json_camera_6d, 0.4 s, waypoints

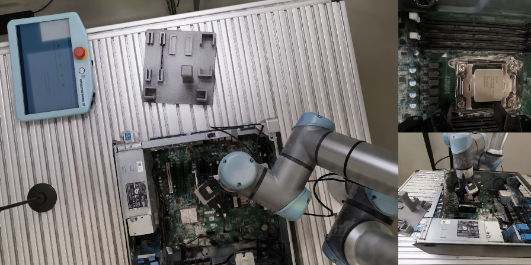R 87 145 1044, 3 23 97, 13 96 -23, 56. Camera 1088, 0 -6 -100
{"arm": {"position": [0.087, 0.145, 1.044], "rotation": [0.991, -0.133, 0.004, 0.131, 0.965, -0.227], "gripper": 0.056}}

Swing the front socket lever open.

{"arm": {"position": [0.087, 0.146, 1.034], "rotation": [0.991, -0.133, 0.012, 0.131, 0.948, -0.291], "gripper": 0.055}}
